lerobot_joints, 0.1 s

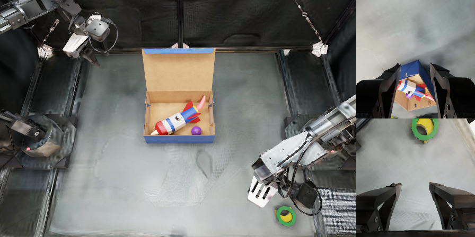R joints 31 -3 34 8 66 -119, -161 -246 92, -5 -19 -98, -82 57 -7, 45. L joints 59 -11 23 -20 76 88, 226 255 202, -14 -31 -94, 90 -43 0, 42. Camera -295 -15 828, 43 2 -90, 1 -100 -2
{"right_j1.pos": 30.6, "right_j2.pos": -2.6, "right_j3.pos": 33.9, "right_j4.pos": 8.5, "right_j5.pos": 65.6, "right_j6.pos": -118.6, "right_grip.pos": 73, "left_j1.pos": 59.4, "left_j2.pos": -11.3, "left_j3.pos": 22.7, "left_j4.pos": -19.9, "left_j5.pos": 76.2, "left_j6.pos": 88.0, "left_grip.pos": 69}

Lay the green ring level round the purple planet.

{"right_j1.pos": 36.2, "right_j2.pos": -2.7, "right_j3.pos": 34.7, "right_j4.pos": 9.5, "right_j5.pos": 65.2, "right_j6.pos": -121.2, "right_grip.pos": 80, "left_j1.pos": 59.4, "left_j2.pos": -11.3, "left_j3.pos": 22.7, "left_j4.pos": -19.9, "left_j5.pos": 76.2, "left_j6.pos": 88.0, "left_grip.pos": 68}
